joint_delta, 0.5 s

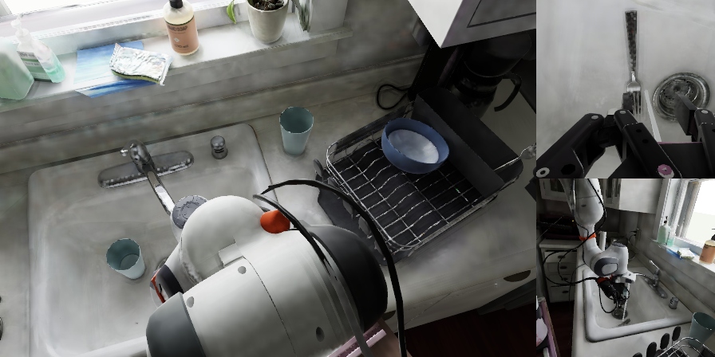R joints -15 6 9 -157 -6 169 2, 408 -37 -8, 7 -1 -100, 4 100 -1, 44. Camera 53 27 993, 41 -27 -87, -55 -83 0

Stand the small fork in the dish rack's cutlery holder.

R540651445549457596498499
